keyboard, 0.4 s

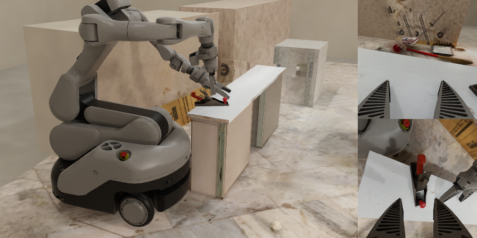R 176 545 1962, 18 94 29, 7 -31 95, 79. L 277 637 2154, 84 52 -15, -17 0 -98, 119. Camera 1090, 0 34 94, 100 0 0

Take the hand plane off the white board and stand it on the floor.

R> a1 f2 w14 k2 q3
